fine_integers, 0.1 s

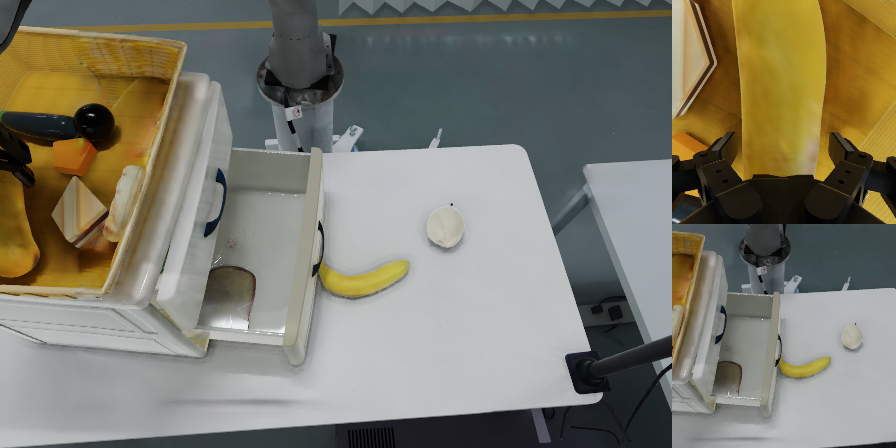R 649 -291 371, 0 0 -100, 55 -84 0, 80. Camera 909 195 865, -47 -5 -88, -11 99 1
64892,-29074,37136,30089,9021,-73,8005

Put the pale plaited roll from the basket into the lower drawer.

65295,-28060,41432,30194,8628,33,4013
